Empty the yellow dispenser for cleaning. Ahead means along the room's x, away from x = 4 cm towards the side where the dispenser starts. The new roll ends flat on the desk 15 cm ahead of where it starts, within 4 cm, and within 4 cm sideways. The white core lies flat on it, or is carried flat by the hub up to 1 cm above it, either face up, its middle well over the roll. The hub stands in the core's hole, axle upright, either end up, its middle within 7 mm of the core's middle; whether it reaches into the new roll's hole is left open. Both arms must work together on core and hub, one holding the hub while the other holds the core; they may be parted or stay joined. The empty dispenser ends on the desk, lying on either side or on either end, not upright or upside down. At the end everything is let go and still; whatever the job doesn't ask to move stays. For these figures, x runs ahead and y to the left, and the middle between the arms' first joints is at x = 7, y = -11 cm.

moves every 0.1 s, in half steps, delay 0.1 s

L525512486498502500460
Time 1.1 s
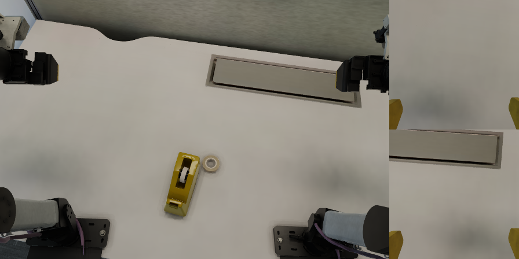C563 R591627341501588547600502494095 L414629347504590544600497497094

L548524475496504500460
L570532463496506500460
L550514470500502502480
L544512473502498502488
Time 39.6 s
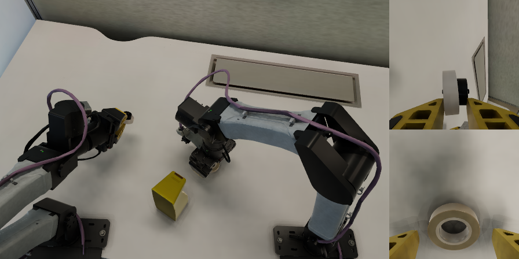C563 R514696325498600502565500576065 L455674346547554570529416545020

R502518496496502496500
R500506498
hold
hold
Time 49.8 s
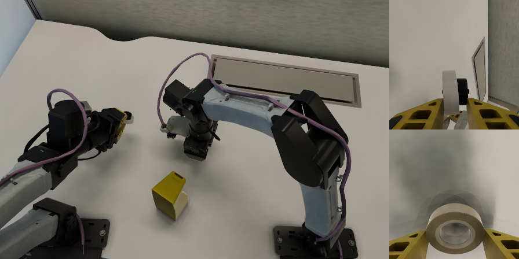C563 R506694336499600501527499596048 L455674346547554570529416545020

R539490567498444496495
R535496564496440494506
R530494562496438496500
R529490564498438498500
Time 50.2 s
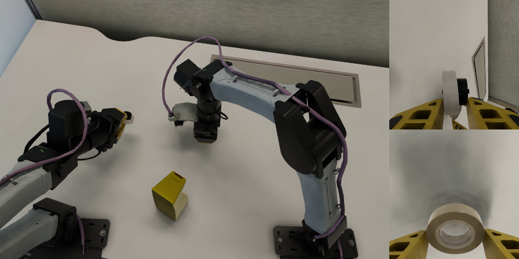C563 R511692348499600501506499600048 L455674346547554570529416545020

R528488558498442498500
R523490540496452498500
R518502527496460498500
R517512517496468498500
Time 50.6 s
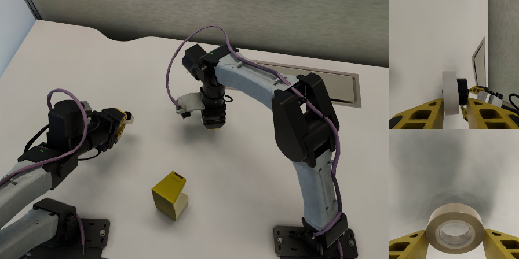C563 R514692358499600502485498599048 L455674346547554570529416545020

R515516515496474498500
R511514517496478498500
R509510519498482500500
R505504516500486502500
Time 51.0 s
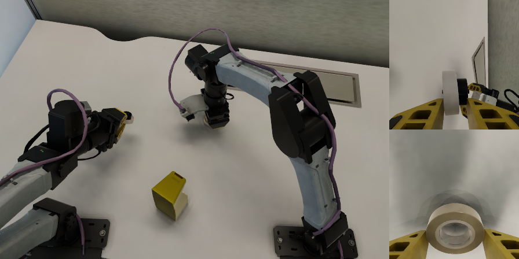C563 R516695360501600499471501596048 L455674346547554570529416545020

R505504510500490502500
R503506508500494502500
R502512506
R504514504
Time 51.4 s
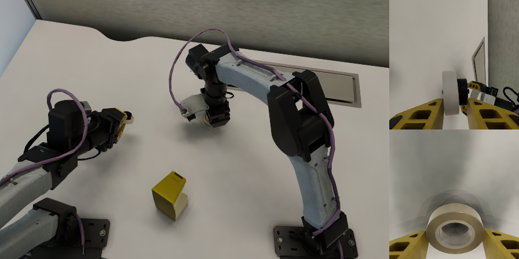C563 R516696361500600500468500595048 L455674346547554570529416545020

R506514502
R508510499
R508506499
R508506499
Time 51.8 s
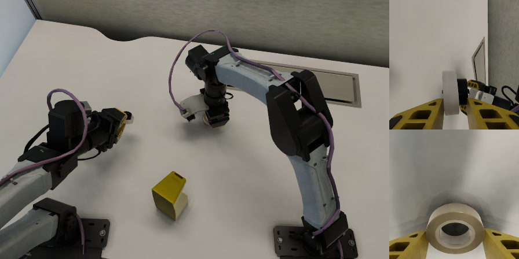C563 R516697362500600500468499595048 L455674346547554570529416545020

R508504499
R506504498
R504504498
R502502496
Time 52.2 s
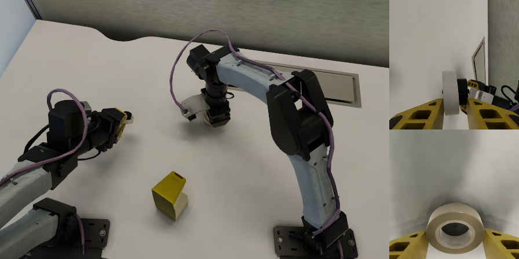C563 R516698362500600500467500594048 L455674346547554570529416545020

R502500496
hold
hold
hold
R502500498500500500514
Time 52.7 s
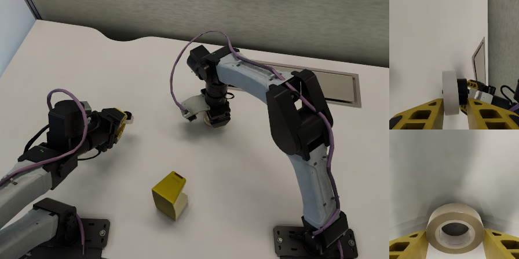C563 R516698362500600499467500594048 L455674346547554570529416545020

R502500498500500500513
R500498500500500500509
R498496502
R498496502
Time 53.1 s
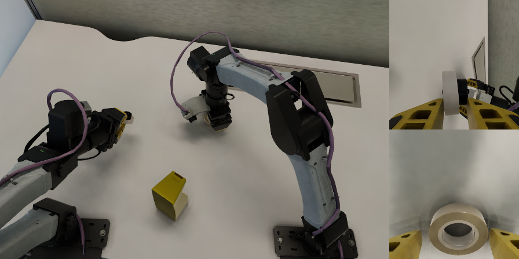C563 R517699361500600499467501594060 L455674346547554570529416545020

R498496502
R502466504499500508500
R504436506497500514500
R504432506497500514500
R505432510498500522500 L529506508500512500500
R504440504496498528500 L559514514502522498500
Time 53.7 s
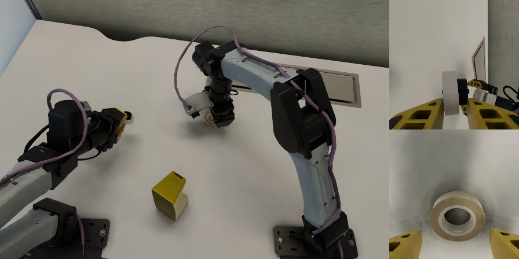C563 R518695362496600495468503595060 L456674346547554570529416545020

R506446504496498532500 L576514519504528498500
R508450505494498534500 L586504524510532493500
R506456502495498536500 L590486532515534491500
R502462498495496536500 L591476536519534489500
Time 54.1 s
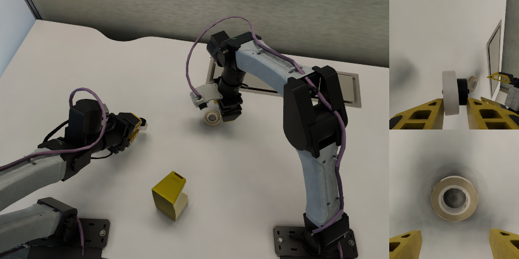C563 R521691364485599492469503595060 L464682346553559561536420547020

R502464496493496537500 L595480533517536489500
R498462502495496538500 L594486529517536489500
R498460504497496538500 L592490526515536489500
R500462502495496538500 L594492523513536489500
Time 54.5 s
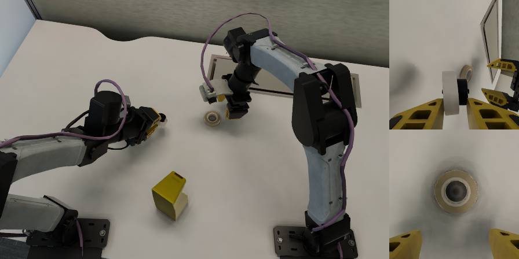C563 R524690364470594486469504595060 L477683351564556553541417539020

R500464498495496538500 L592492524513536489500
R500464496493496537500 L588492522513534489500
R495470492494496528500 L563492514511526491500
R495474490494496525500 L553492508509524491500
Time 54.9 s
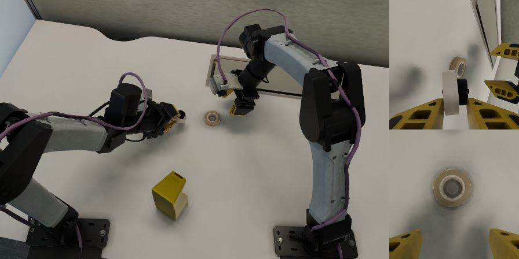C563 R526687366454587483469502595060 L491685355574552543544415529020

R493478492496496522500 L547494507508522493500
R496480494495496520500 L549498509506522494500
R498484496495498518500 L544500505506520494500
R498486496495498514500 L536500501504518496500
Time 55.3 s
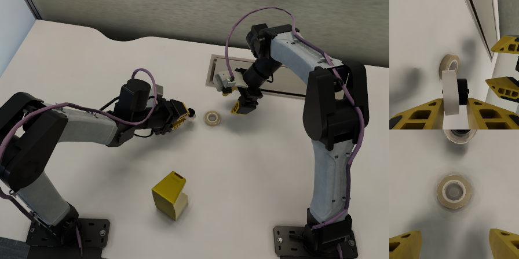C563 R527685366447582481467501594060 L498685357578550537544413523020

R496490496495498514500 L530500500504516496500
R494492496495498512500 L528498500504514496500
R494492498495500512500 L526502500502512496500
R496494498493500511500 L526504498502512496500
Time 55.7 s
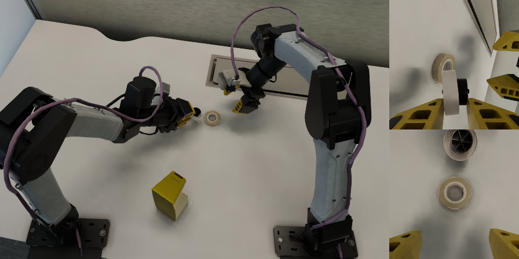C563 R527684366443580480467500594060 L501685357581549534544413520020

R496494500495500510500 L524502500502512496500
R496494498495500508500 L518498499504510496500
R494496498496500506500 L514496499504508498500
R494496498 L510498497502506498500
